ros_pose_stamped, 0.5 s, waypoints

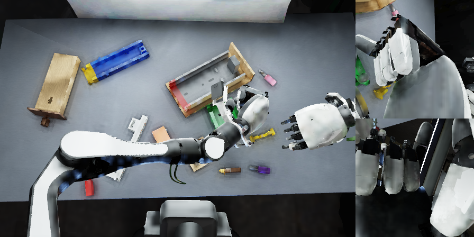R 314 -296 130, -49 -4 -87, 11 -99 -1, 33, tips 39 101 69, 40 44 76, 25 72 4, 39 72 -9, 55 69 -26. L 457 -138 50, 32 11 -94, 34 -94 0, 0, tips 32 -81 64, 30 -56 64, 17 -69 6, 32 -69 -7, 46 -70 -20. Camera 155 8 867, 29 2 -96, 0 -100 -2
right_pose: {position: {x: 0.3145, y: -0.2960, z: 0.1299}, orientation: {x: 0.965, y: 0.055, z: -0.256, w: 0.008}}
right_gripper: {position: 0.0326}
right_thumb: {thumb_x: 0.0385, thumb_y: 0.1006, thumb_z: 0.0692}
right_index: {index_x: 0.0402, index_y: 0.0442, index_z: 0.0762}
right_middle: {middle_x: 0.0250, middle_y: 0.0723, middle_z: 0.0041}
right_ring: {ring_x: 0.0395, ring_y: 0.0723, ring_z: -0.0086}
right_little: {little_x: 0.0545, little_y: 0.0688, little_z: -0.0256}
left_pose: {position: {x: 0.4566, y: -0.1375, z: 0.0499}, orientation: {x: -0.971, y: -0.169, z: -0.167, w: 0.027}}
left_gripper: {position: 0.0000}
left_thumb: {thumb_x: 0.0319, thumb_y: -0.0810, thumb_z: 0.0638}
left_index: {index_x: 0.0299, index_y: -0.0562, index_z: 0.0637}
left_middle: {middle_x: 0.0175, middle_y: -0.0688, middle_z: 0.0059}
left_ring: {ring_x: 0.0316, ring_y: -0.0690, ring_z: -0.0074}
left_little: {little_x: 0.0459, little_y: -0.0697, little_z: -0.0204}

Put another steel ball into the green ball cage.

right_pose: {position: {x: 0.3147, y: -0.2961, z: 0.1300}, orientation: {x: 0.965, y: 0.055, z: -0.256, w: 0.007}}
right_gripper: {position: 0.0393}
right_thumb: {thumb_x: 0.0386, thumb_y: 0.0998, thumb_z: 0.0690}
right_index: {index_x: 0.0402, index_y: 0.0449, index_z: 0.0760}
left_pose: {position: {x: 0.4592, y: -0.1381, z: 0.0433}, orientation: {x: -0.970, y: -0.168, z: -0.171, w: 0.030}}
